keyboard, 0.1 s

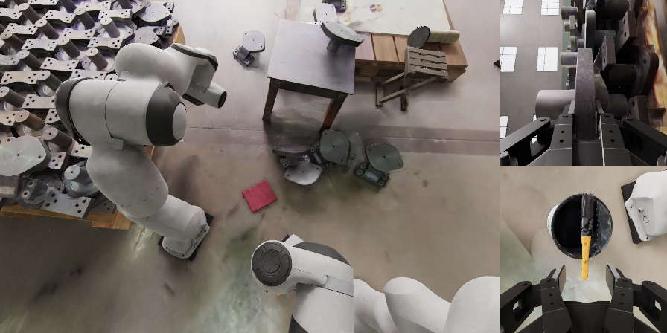R 107 682 -105, 23 95 -21, 70 -31 -65, 47. L -383 671 692, -83 7 55, 7 100 -3, 19. Camera 960, 0 94 34, 100 0 0

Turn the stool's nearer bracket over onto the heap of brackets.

R> x1 L> d3 r1 w2 l1 x19
